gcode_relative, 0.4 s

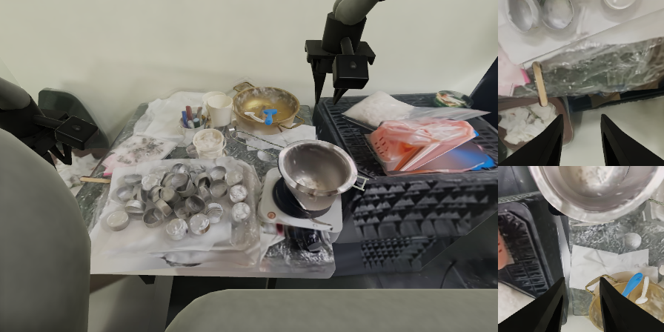R 479 -86 209, 0 0 -100, 8 100 0, 30. L 381 411 123, 0 0 -100, -99 16 0, 32. Base. Camera 64 61 450, 70 0 -72, 0 -100 0

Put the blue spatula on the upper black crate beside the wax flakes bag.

T1 G91 G1 X0.0 Y0.0 Z0.0 A0.0 B0.0 C0.0 S29.8
T2 G91 G1 X0.0 Y0.0 Z0.0 A0.0 B0.0 C0.0 S32.4
M100 (base) 18.9 3.5 0.0
